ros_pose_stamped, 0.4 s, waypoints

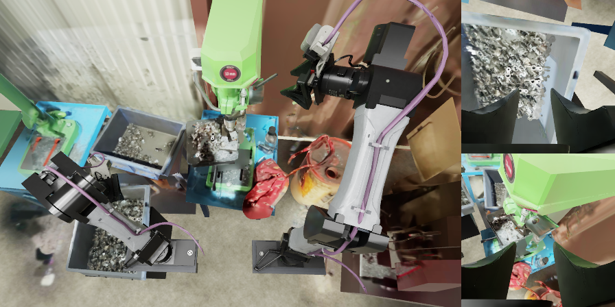R 330 -147 422, 54 79 -30, 84 -46 30, 52. L 200 434 -70, 36 -2 -93, 21 -97 10, 43. Camera -82 -18 831, 48 1 -88, 2 -100 0
right_pose: {position: {x: 0.3302, y: -0.1473, z: 0.4224}, orientation: {x: -0.643, y: -0.483, z: -0.562, w: 0.192}}
right_gripper: {position: 0.0520}
left_pose: {position: {x: 0.1998, y: 0.4336, z: -0.0701}, orientation: {x: 0.977, y: 0.113, z: 0.178, w: 0.030}}
left_gripper: {position: 0.0435}

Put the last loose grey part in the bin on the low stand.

right_pose: {position: {x: 0.3302, y: -0.1472, z: 0.4224}, orientation: {x: -0.644, y: -0.483, z: -0.561, w: 0.193}}
left_pose: {position: {x: 0.2556, y: 0.3608, z: -0.0049}, orientation: {x: 0.939, y: 0.317, z: 0.119, w: 0.052}}
left_gripper: {position: 0.0570}
